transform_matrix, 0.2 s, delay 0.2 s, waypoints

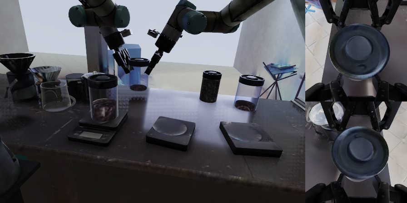R 615 135 123, 0 47 -88, 100 0 0, 59. L 615 228 118, -1 -46 -89, -100 0 1, 61. Camera -235 3 334, 91 12 -39, 14 -99 5
right matrix: 0.000 1.000 -0.002 0.615 0.882 0.001 0.471 0.135 0.471 -0.002 -0.882 0.123; gripper: 0.059
left matrix: 0.007 -1.000 -0.005 0.615 -0.889 -0.004 -0.457 0.228 0.457 0.008 -0.889 0.118; gripper: 0.061

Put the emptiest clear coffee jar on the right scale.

right matrix: -0.005 1.000 0.002 0.614 0.879 0.004 0.477 0.138 0.477 0.005 -0.879 0.147; gripper: 0.060
left matrix: 0.002 -1.000 -0.004 0.614 -0.886 0.000 -0.464 0.225 0.464 0.005 -0.886 0.140; gripper: 0.060
